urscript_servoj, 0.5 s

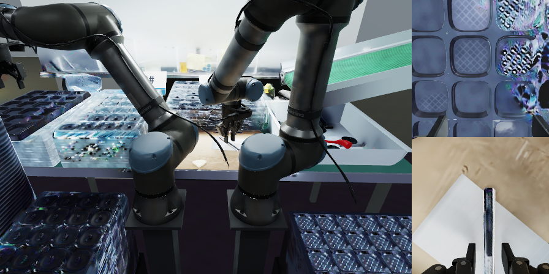R joints -62 -91 -139 -39 89 175, 384 -98 27, 0 0 -100, -55 84 0, 32. L joints -22 -128 -49 -92 92 74, 407 798 251, 0 0 -100, -12 -99 0, 88. Camera -563 -8 560, 88 1 -48, 1 -100 0
servoj([-1.0793, -1.5832, -2.4273, -0.6777, 1.5564, 3.0545]) # right
rq_move(163) # right
servoj([-0.3883, -2.2346, -0.8623, -1.6091, 1.5972, 1.2948]) # left
rq_move(0) # left

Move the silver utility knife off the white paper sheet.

servoj([-1.0794, -1.5958, -2.4316, -0.6613, 1.5565, 3.0537]) # right
rq_move(161) # right
